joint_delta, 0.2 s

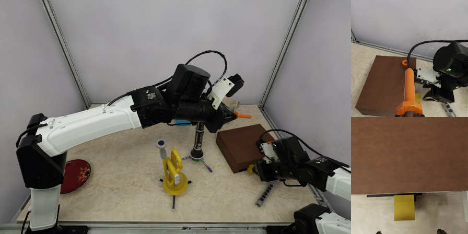R joints 21 46 24 -33 5 6, 214 -331 70, 56 13 -82, 23 -97 0, 45. L joints -70 115 122 -30 0 0, 208 -153 352, 32 -87 -38, -94 -35 0, 9. Camera -170 7 659, 77 0 -64, 0 -100 0

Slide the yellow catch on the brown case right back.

R502503507482495503501 L500500500500500500493
